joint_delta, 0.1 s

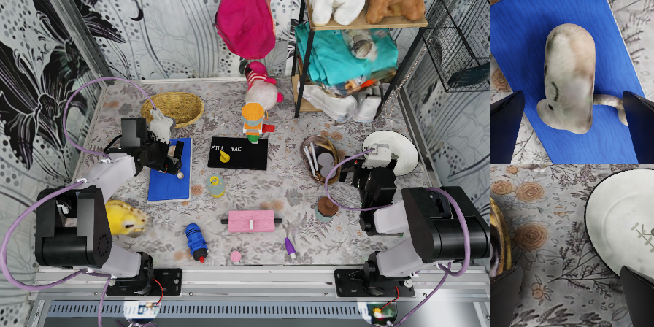R joints 1 89 9 65 8 0, 340 -326 47, 96 -13 -26, -12 -99 4, 90. L joints 0 88 48 -13 14 17, 358 285 62, 61 -21 -76, -36 -93 -2, 90. Camera -117 6 852, 50 3 -86, 1 -100 -3

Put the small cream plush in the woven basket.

L498520505536495493500
